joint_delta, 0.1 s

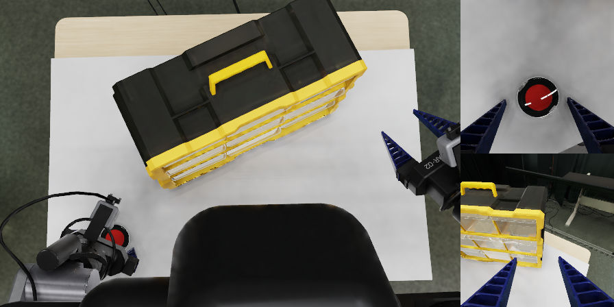R joints 50 -79 -9 -134 -28 -7 -63, 306 -273 315, 77 49 -41, 54 -84 0, 62. L joints 32 22 -11 -115 20 53 109, 142 249 17, 30 -14 -94, -42 -91 0, 91. Camera 121 6 1208, 16 0 -99, -3 -100 0

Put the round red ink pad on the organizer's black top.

R500500500500500500500501 L501499498501498497499459
